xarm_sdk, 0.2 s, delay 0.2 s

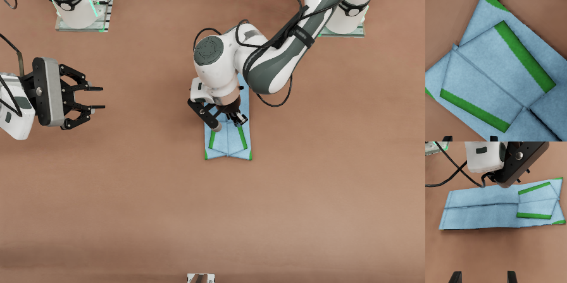R 554 -244 390, -36 58 -73, 92 10 -37, 39. L 494 88 133, 5 21 -98, -76 -62 -18, 33. Camera 873 28 1040, -32 -1 -95, -2 100 0
right.set_servo_cartesian([554.0, -244.2, 390.3, -153.4, -35.1, 80.4])
right.set_gripper_position(373)
left.set_servo_cartesian([493.8, 88.3, 133.3, -169.8, 7.1, -49.3])
left.set_gripper_position(314)

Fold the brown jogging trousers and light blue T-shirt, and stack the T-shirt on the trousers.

right.set_servo_cartesian([553.7, -244.4, 390.5, -153.4, -35.1, 80.4])
right.set_gripper_position(369)
left.set_servo_cartesian([517.7, 105.7, 118.5, -177.6, 2.9, -70.0])
left.set_gripper_position(312)
